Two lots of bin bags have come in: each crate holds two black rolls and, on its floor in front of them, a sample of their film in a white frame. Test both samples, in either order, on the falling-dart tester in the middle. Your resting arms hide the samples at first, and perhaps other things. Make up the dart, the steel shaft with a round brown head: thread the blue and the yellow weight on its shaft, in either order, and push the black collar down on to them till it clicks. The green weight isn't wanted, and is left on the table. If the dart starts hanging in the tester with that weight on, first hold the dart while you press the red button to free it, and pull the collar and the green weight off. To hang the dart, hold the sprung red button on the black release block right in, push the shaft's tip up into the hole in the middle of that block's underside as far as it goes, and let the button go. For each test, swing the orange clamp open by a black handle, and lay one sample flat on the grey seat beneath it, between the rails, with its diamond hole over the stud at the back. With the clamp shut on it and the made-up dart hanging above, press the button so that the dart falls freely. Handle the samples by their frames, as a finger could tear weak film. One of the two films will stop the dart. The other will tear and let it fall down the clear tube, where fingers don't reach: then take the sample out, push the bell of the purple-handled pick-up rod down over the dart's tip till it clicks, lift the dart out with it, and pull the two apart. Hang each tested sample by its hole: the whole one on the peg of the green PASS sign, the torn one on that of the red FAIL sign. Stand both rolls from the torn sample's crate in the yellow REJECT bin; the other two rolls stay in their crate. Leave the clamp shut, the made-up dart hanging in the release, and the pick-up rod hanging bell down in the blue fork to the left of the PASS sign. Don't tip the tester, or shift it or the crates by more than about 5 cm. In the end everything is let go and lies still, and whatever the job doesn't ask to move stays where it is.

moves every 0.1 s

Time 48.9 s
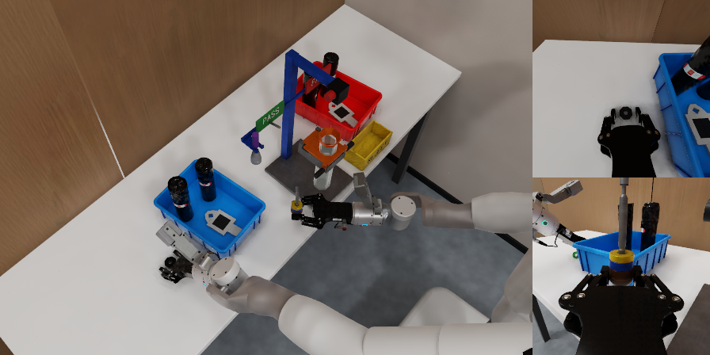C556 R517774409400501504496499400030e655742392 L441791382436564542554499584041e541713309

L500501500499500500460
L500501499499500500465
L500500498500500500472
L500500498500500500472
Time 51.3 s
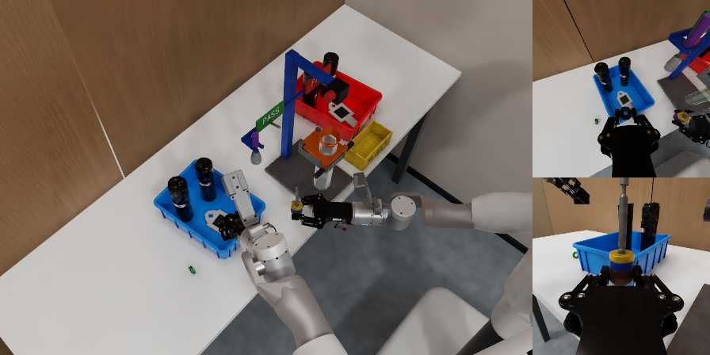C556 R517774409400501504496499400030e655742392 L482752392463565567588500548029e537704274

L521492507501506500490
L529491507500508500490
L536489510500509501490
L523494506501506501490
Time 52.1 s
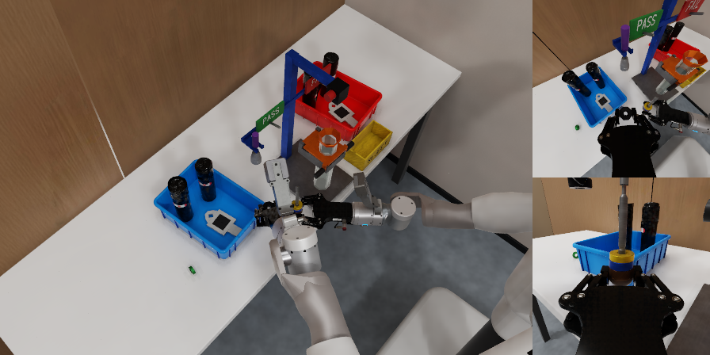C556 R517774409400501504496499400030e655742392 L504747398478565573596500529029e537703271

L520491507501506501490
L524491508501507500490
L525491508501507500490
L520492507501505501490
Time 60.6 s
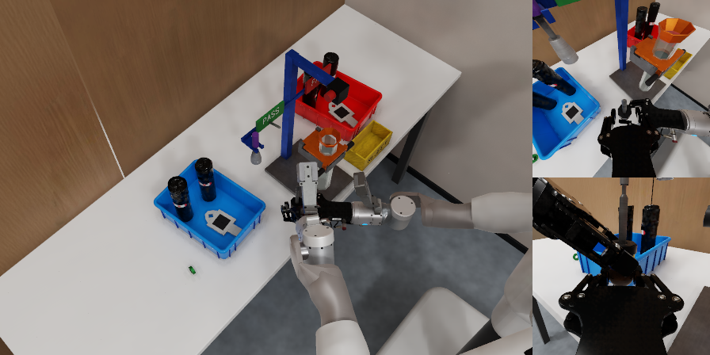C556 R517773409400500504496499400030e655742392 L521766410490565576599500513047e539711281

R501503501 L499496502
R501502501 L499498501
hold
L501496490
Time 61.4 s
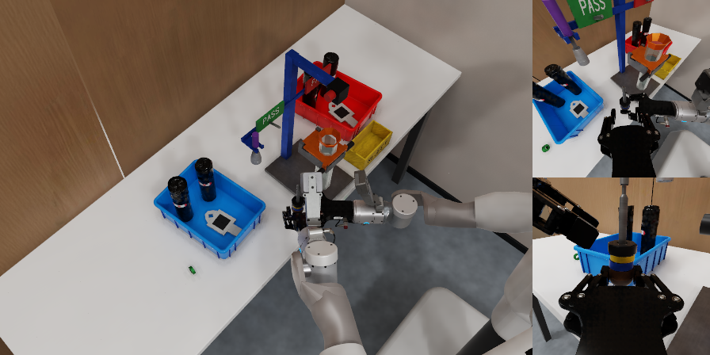C556 R517772409400502503497499400030e657742392 L522759402490560580599501512047e540706270

R503467501e517500517 L504473471510502500500
R505453499 L505462470515503500500
R505441498 L505460466515504501500
R506443499 L505461467515504501500
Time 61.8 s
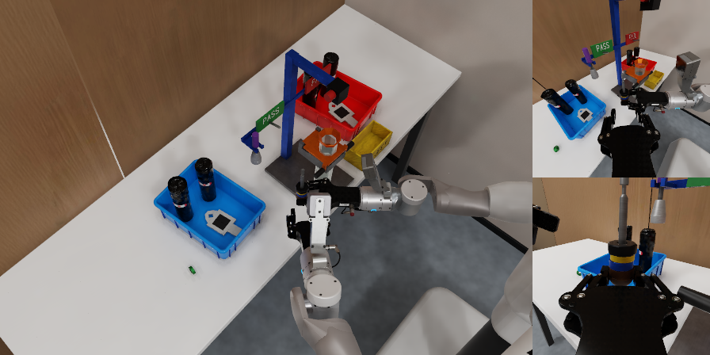C556 R519754409400502504496499400030e665742398 L524740389495538592600500506047e543692253

R506444501 L504467477513503500500
R507444502 L505474486512503500500
R510456511 L506483507510503500500
R512468518501499502490 L505493523508503499500
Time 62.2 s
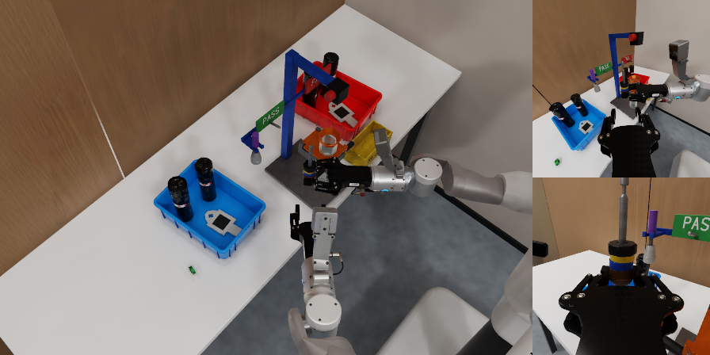C556 R523735411400501503497499400030e669741402 L526729388499523597600500501047e544688249

R514485527 L506495534508503499500
R514493531502499501490 L505495537508502500500
R510497524 L504498526505501499500
R510498525501499501490 L504499526505502499500
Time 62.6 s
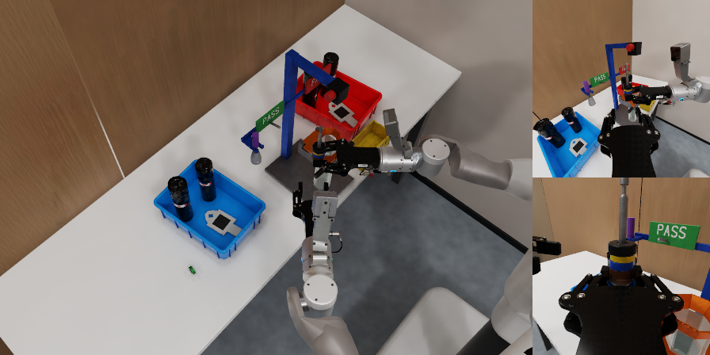C556 R528733421400500501499500400030e673740407 L527728400502513599600500498047e543700258

R513498527 L504499530505502499500
R511499526 L505498526505502499500
R509498520501500500490 L504498522504502500500e502520519
R508498518 L503500521504501499500
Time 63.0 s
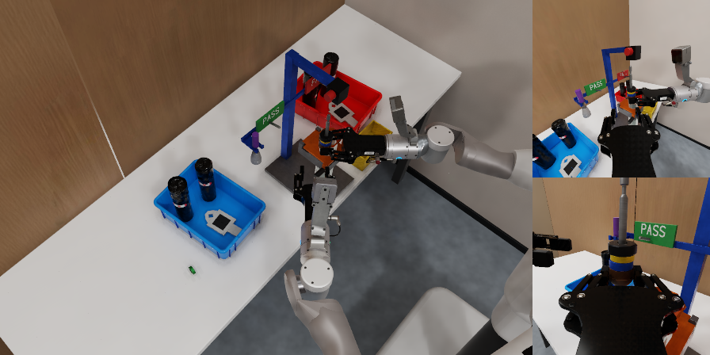C556 R532733430400500500500500400030e676738410 L528727410504507600600501496047e543708266

R507498519501500501490 L503499519504501499500
R506498514 L503500515
R505499512501499500490 L502499513502501499500
R503499508 L502500508
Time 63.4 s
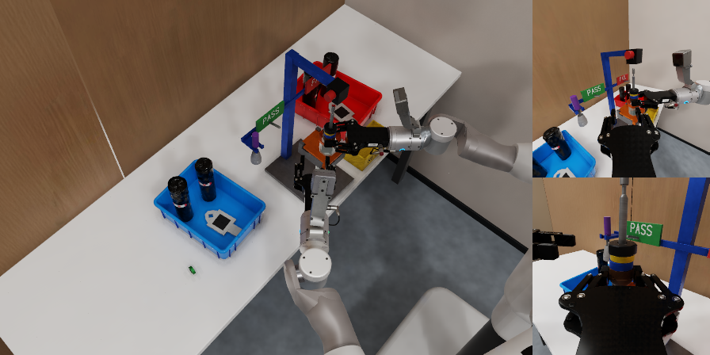C556 R534733435400500499501501400030e678737413 L529726416506503600600500494047e543712272

R502498507 L502502506
R502498506 L502502507501500500500
R502498508 L503501508
R503498508 L503501508501501500500
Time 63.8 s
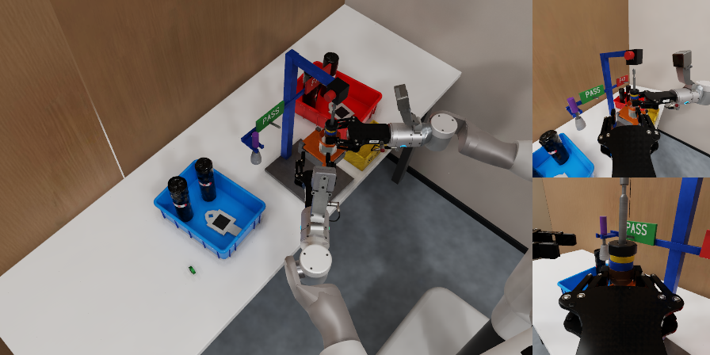C556 R535733438400500499501501400030e678736414 L529726418506501600600500494047e543714274

R503497508 L502501508502501500500
R502498505 L501501505
R500498503 L502502502
R500498501 L502501501
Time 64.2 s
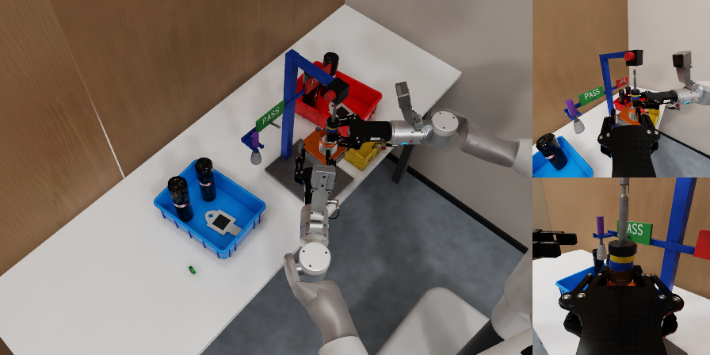C556 R536733439400500499501501400030e679736414 L529726420506500600600500494047e543714276

R500498501 L501502501
R500498501
R500498501
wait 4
L498491501
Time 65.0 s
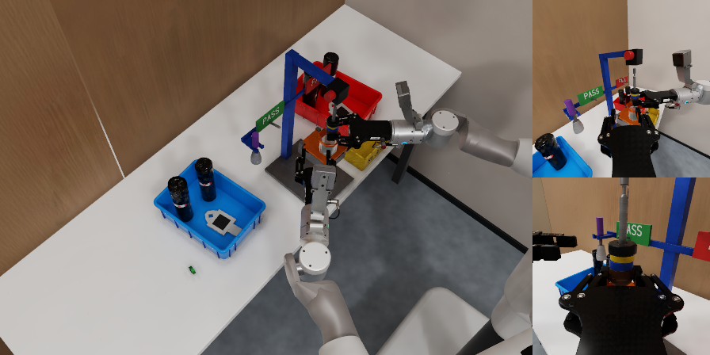C556 R536732439400500499501501400030e679736414 L530726420506500600600500494047e544715276

L495483502
L490471504
L487465505
L487464504
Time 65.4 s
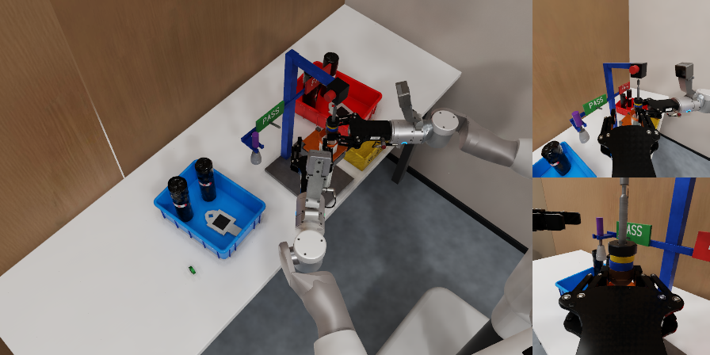C556 R536732439400500499501501400030e679736414 L527718422507501600600500493047e541712277

L488464504
L488464505
L488465505
R499497500500500501490 L494469511
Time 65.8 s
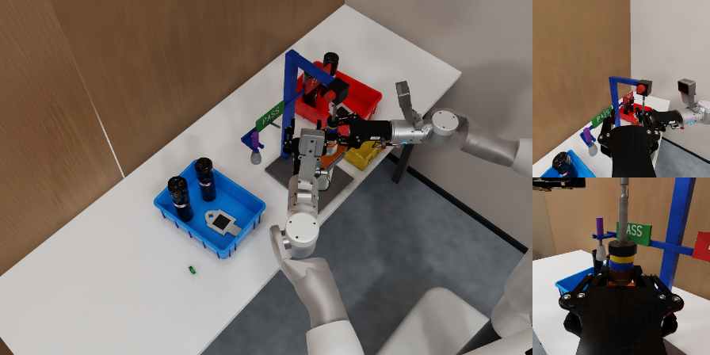C556 R536732439400499499501501400030e678736414 L522703424507501600600500493047e538708280

R498493500501500502490 L499472517
R498492499 L507480521
R499493499 L510488521
R500492499 L513496518
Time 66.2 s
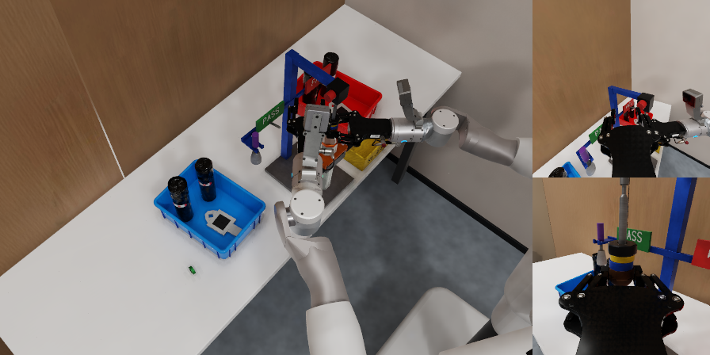C556 R536730439400498498501502400030e678736415 L525697432506500600600500494047e537708287

R500491500 L512498514
R500489500 L507500507
R500485500 L504500503
R499483500
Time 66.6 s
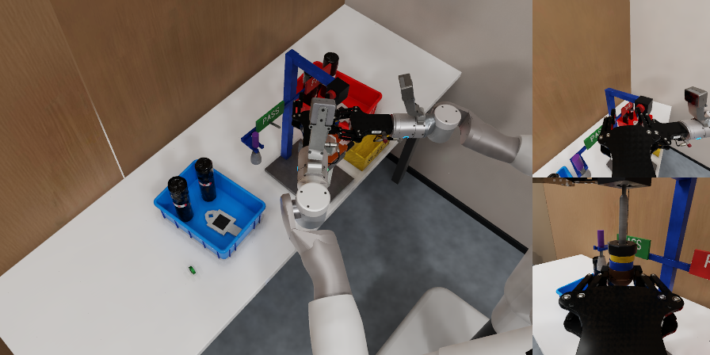C556 R536725439400498499501502400030e678735415 L527696435506500600600500494047e537709290

R499484500
R500488500
R500492500
R500496500
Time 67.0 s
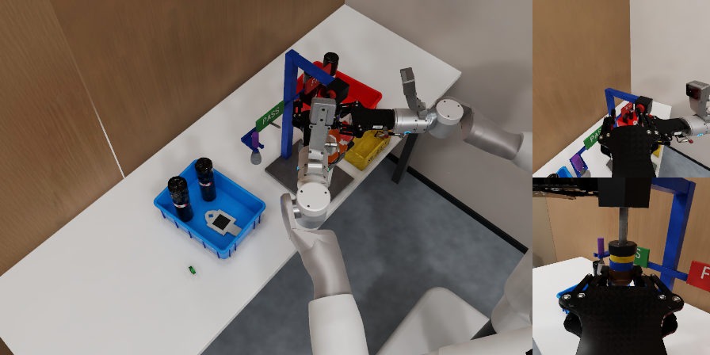C556 R535721439400498498501502400030e678735416 L527696435506500600600500494047e537709290

R500498500
L496500495
L493500492
L491500491
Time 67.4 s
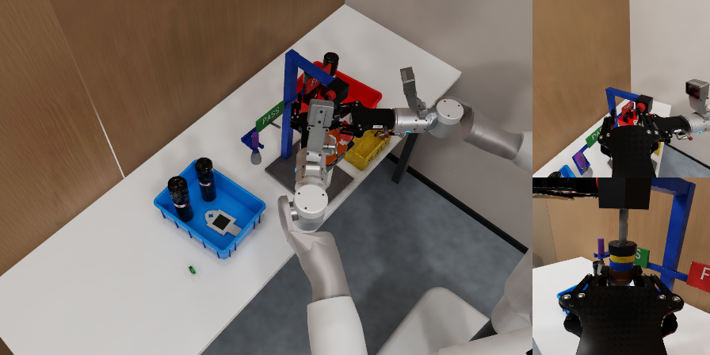C556 R535721439400498499501502400030e678735416 L526696433507500600600501493047e537708289

L494500494
L494500495
L493500494
L491500493
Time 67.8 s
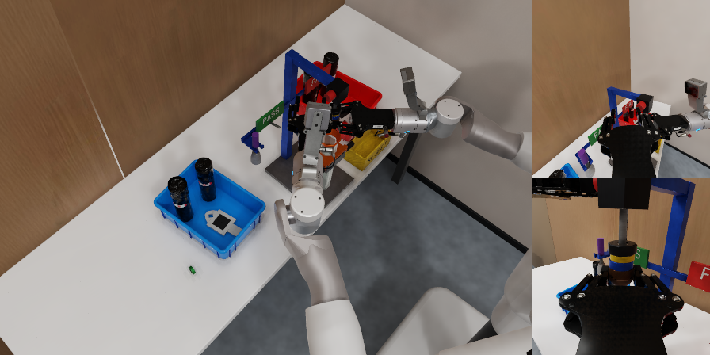C556 R535721439400498499501502400030e678735416 L525696432507500600600501493047e536708287

L491501493
L491501493
L493501495
L495501497
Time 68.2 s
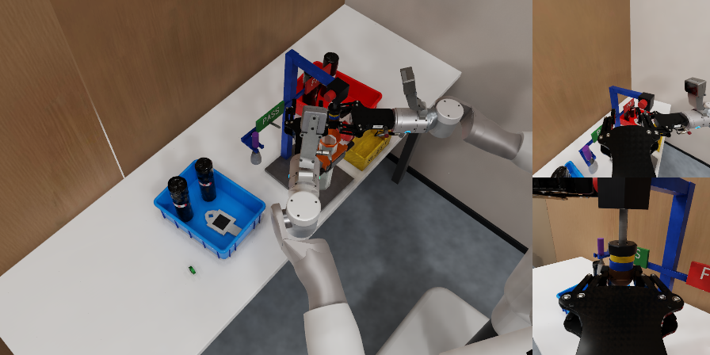C556 R535721439400498499501502400030e678735416 L523696430507500600600501493047e536707286

L496500498
L496500498
L497500499
hold
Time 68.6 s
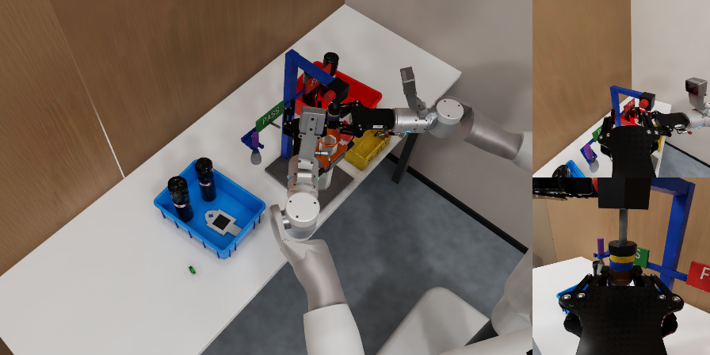C556 R535721439400498499501502400030e678735416 L522696429507500600600500493047e536707285

hold
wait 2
R500500500500500500516 L495507497498498498525
R500500500500500500516 L491514494495495497525
R500500500500500500513 L486523490492492497516
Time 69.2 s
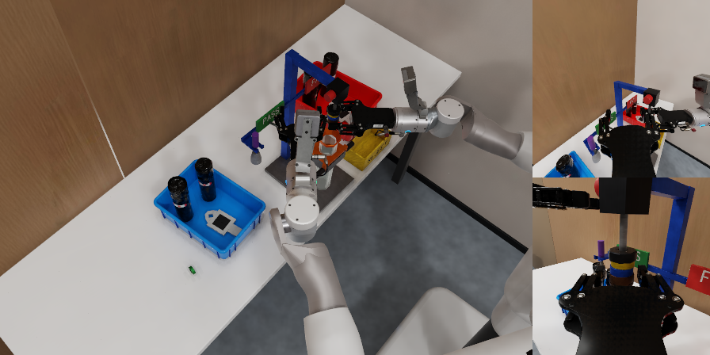C556 R536720439400497499501503400043e678735416 L519700428501505600600497499070e537707284

R500503500 L484526487492490496500
R500503500 L487522489493492497500
R508503500 L488523490493493497500
R517503500 L484525488492490496500
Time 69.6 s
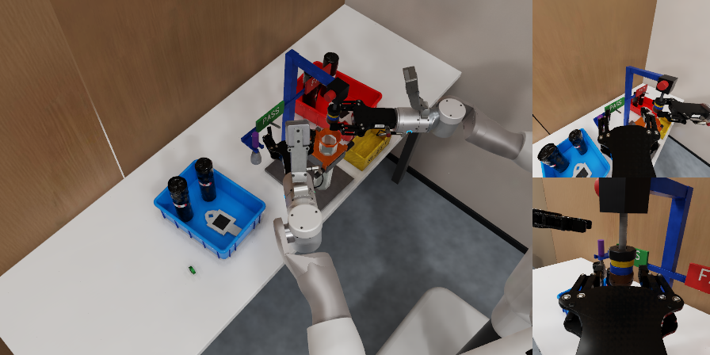C556 R536720439400497499501502400044e679735416 L513709424490514599599493511072e538708280

R517503500 L486523489493492496500
R520505500503499499500 L488523491493492497500
R524506500505499499500 L483527489491490496500
R521507501505500499500 L488522491493493496500
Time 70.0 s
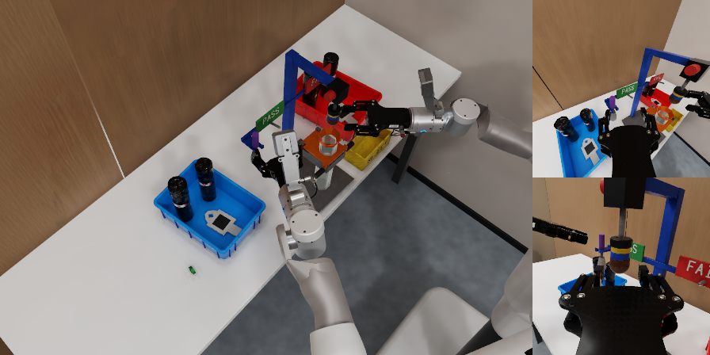C556 R546722440400498499501507400044e688733416 L505721418477528593596489527072e539709278

R513510500509499499500 L486521493493492497500
R508512501513498499500 L482527493492490496500
R505513501511499499500 L487523495494492497500
R504514502511499498500 L487524496493492497500
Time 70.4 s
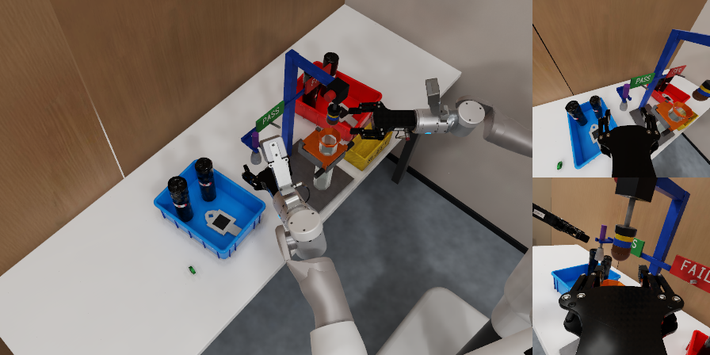C556 R549725441400499497503523403044e691731418 L498731415466538586591488541072e539710280

R505515502513499498500 L484528496491490495500
R505512502511500499500 L487523498493492496500
R505511502511500499500 L486520500494492497500
R505514502514499498500 L483526500492491496500
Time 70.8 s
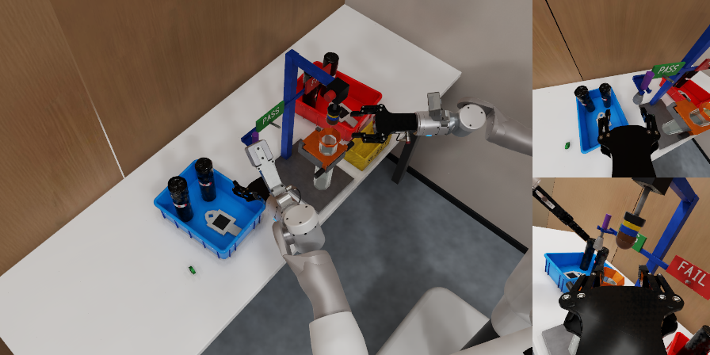C556 R551730441400501496504541409044e693730419 L491742413458550575583488554072e540713285

R505513503511499498500 L487522501493493496500e504510520
R505512503511499499500 L486521501493492497500e505509521
R505513503514499499500 L482526500492490496500
R504512503511500499500 L486523501494492496500
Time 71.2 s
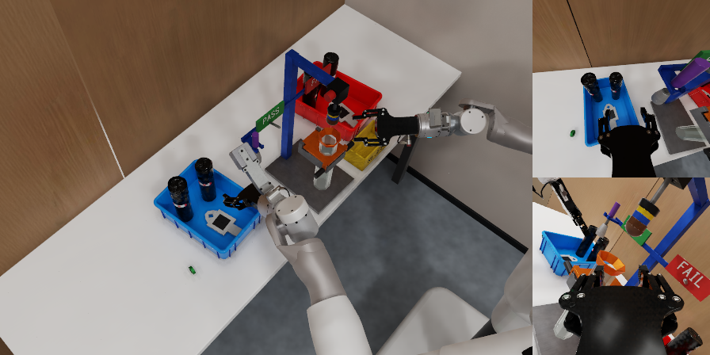C556 R552734442400503495506555417044e695728420 L485751412452560564576490565072e541716293

R504511503511500499500 L486521501494492497500
R506513502513499498500 L483525500492490496500
R505513502511499498500 L486521502493492497500
R505513503511499499500 L486521502493492497500
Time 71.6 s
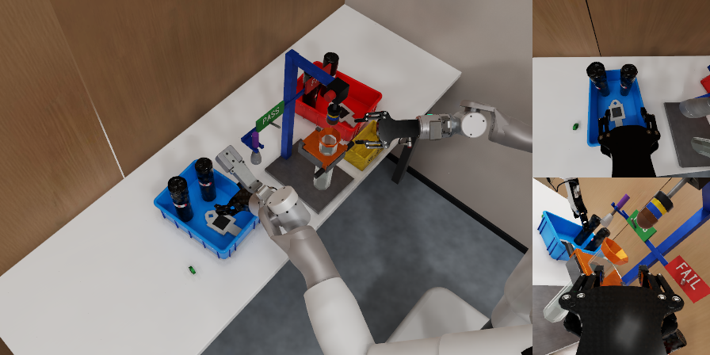C556 R554738443400505495507570429044e696727421 L477763411448569550565494576072e543716303

R505514503513499499500 L482526500492491496500
R505512503511500499500 L486521501493492497500
R505512503513500499500 L488514502494494498500
R507516503517499498500 L490513502495495498500
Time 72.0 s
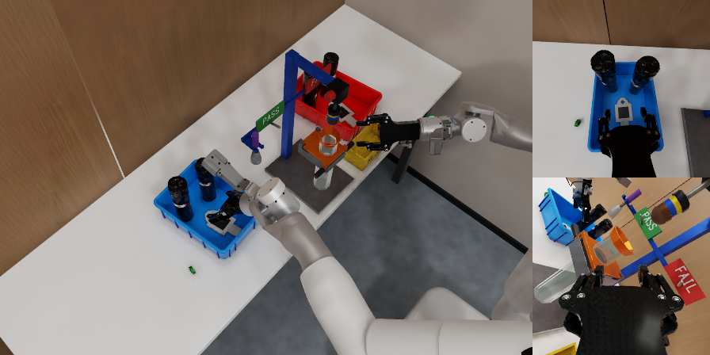C556 R556743444400507496508583445044e697726422 L471772410447576537556499583072e544715314

R508519503517499498500 L493507502497497499500
R508519503517499498500 L498500503
R508519503517499498500 L500497503
R508518503517499498500 L500497502
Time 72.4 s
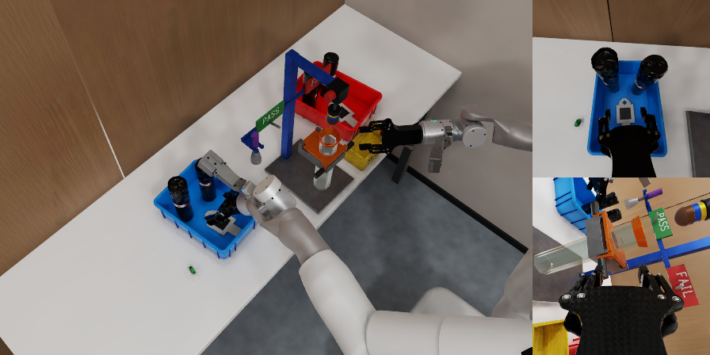C556 R559748446400509496510594466044e699725423 L470773410447577535554499584072e544713317

R505517503516499498500 L500497502
R502516502514499498500 L500498502
R493512502509500499500 L500498502
R486508502504500500500
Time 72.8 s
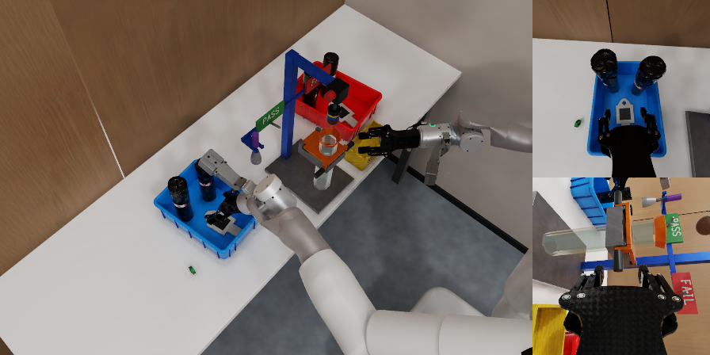C556 R558755447401512497512598486044e697725423 L470773411446577535554500584072e544713317

R487504501502500500500
R490502500
R490502500
R491503500
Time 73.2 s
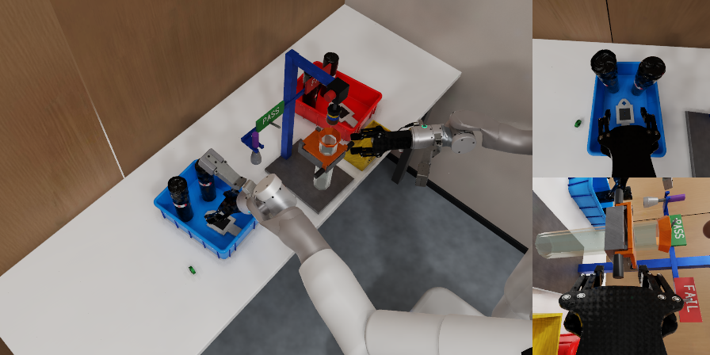C556 R554755446401512497512599488044e693727423 L470773411446577535554500584072e544713317

R492502501
R493503500
R493503500
R493503500
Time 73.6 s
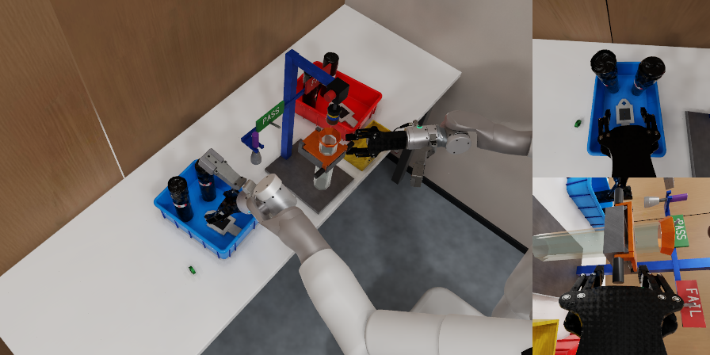C556 R551755446401512497512599488044e690728423 L470773411446577535554500584072e544713317

R496502501
R499502501
R500502500
hold
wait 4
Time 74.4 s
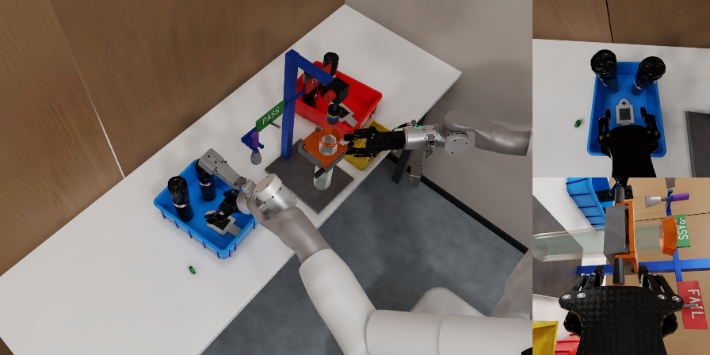C556 R550756447401512497512598488044e689728423 L470773411446577535554500584072e544713317

R500500500500500500471 L500506500
R500500500500500500471 L500512500
R500501500500500500482 L500522500
L501529499
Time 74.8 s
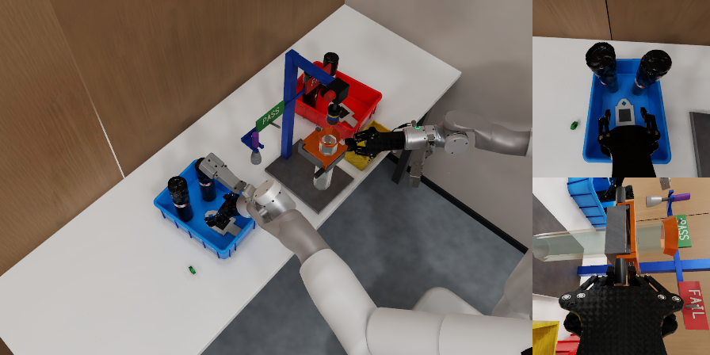C556 R550756446401512497513598488016e689728423 L470778411446576535554500584072e545714319

L501529498
L501525498
R501492499496500496500 L501522499
R502485498492500492500 L501520500
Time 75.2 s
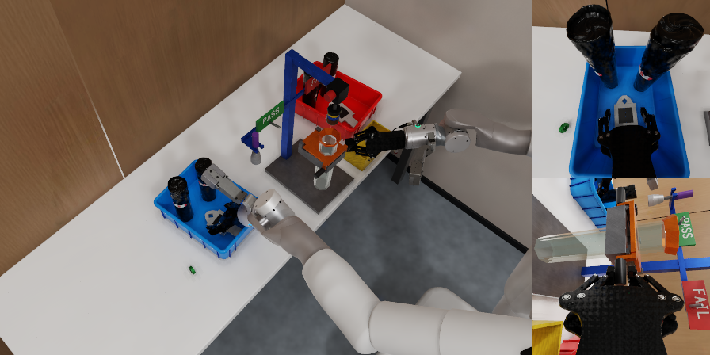C556 R551756446402517497518597483016e690727424 L470788411446577535554500584072e547714322

R500475500491500490500 L500511500
R498470501490500489500 L500503499
R494466505489500490500
R492465508489500490500
